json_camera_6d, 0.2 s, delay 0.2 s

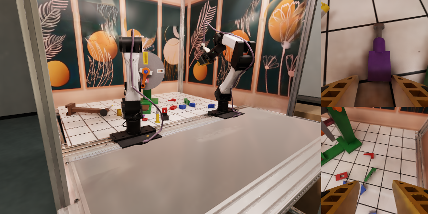R 281 -296 1223, -58 46 67, 67 -20 71, 46. L -200 20 1123, -30 57 77, 91 -8 41, 45. Camera 328, 0 -96 -26
{"right": {"position": [0.281, -0.296, 1.223], "rotation": [-0.459, -0.867, 0.196, 0.675, -0.197, 0.711], "gripper": 0.046}, "left": {"position": [-0.200, 0.020, 1.123], "rotation": [-0.298, -0.821, 0.488, 0.906, -0.083, 0.414], "gripper": 0.045}}

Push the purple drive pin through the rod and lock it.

{"right": {"position": [0.281, -0.297, 1.223], "rotation": [-0.459, -0.867, 0.194, 0.674, -0.198, 0.711], "gripper": 0.046}, "left": {"position": [-0.204, 0.008, 1.147], "rotation": [-0.292, -0.851, 0.437, 0.914, -0.113, 0.391], "gripper": 0.045}}
